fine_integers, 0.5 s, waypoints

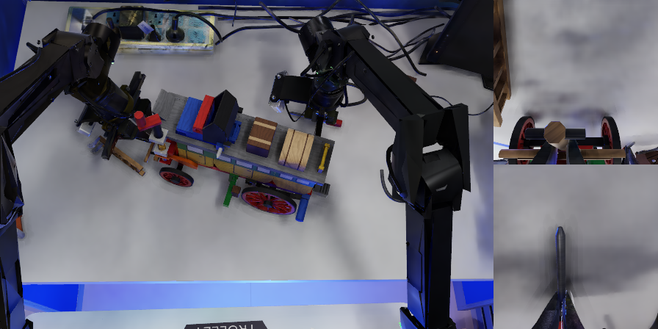R 440 -202 14, 4 -7 -100, 96 -27 6, 5. L 384 126 49, -16 -47 -87, 95 -32 0, 10. Camera -4 10 856, 38 -7 -92, -4 -100 6
44040,-20248,1351,24440,18408,-244,541,38361,12579,4893,22576,16167,-5990,988

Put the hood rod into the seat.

44037,-20214,1350,24457,18421,-231,0,38502,13060,5754,22590,16166,-5974,2172
